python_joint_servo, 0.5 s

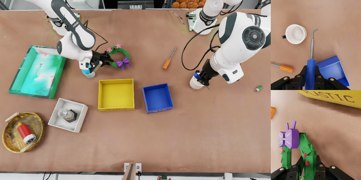R joints 11 15 27 -143 78 149 -62, 324 -152 61, -16 63 -76, 40 -67 -63, 30. L joints -56 7 39 -109 -9 112 -88, 542 343 292, -5 -6 -100, 97 -26 -3, 20. Camera 860 33 1039, -32 -1 -95, 0 100 -1
right.servo_j([0.188, 0.268, 0.478, -2.487, 1.359, 2.606, -1.085])
right.gripper.move(0.030)
left.servo_j([-0.970, 0.120, 0.681, -1.905, -0.164, 1.955, -1.534])
left.gripper.move(0.020)

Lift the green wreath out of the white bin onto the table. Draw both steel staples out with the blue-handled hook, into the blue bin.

right.servo_j([0.190, 0.312, 0.487, -2.486, 1.445, 2.660, -1.189])
right.gripper.move(0.000)
left.servo_j([-0.989, 0.061, 0.638, -1.924, -0.283, 1.918, -1.571])
left.gripper.move(0.000)
